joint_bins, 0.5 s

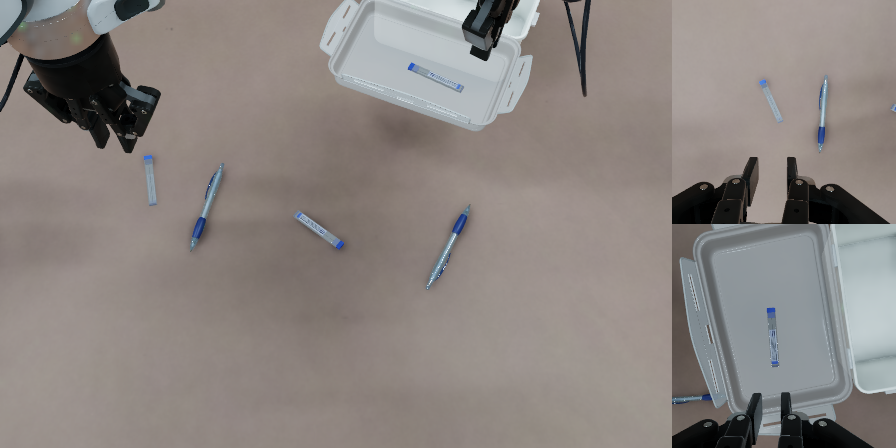R joints 14 22 21 -104 -6 123 -21, 526 -182 185, -2 0 -100, 84 -54 -2, 19. L joints -11 2 -26 -134 0 134 -24, 404 233 166, -3 0 -100, -21 -98 1, 28. Camera 0 -3 799, 43 -1 -90, 0 -100 1

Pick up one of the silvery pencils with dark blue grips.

130 139 127 124 122 143 129 56 115 151 124 129 148 147 99 82
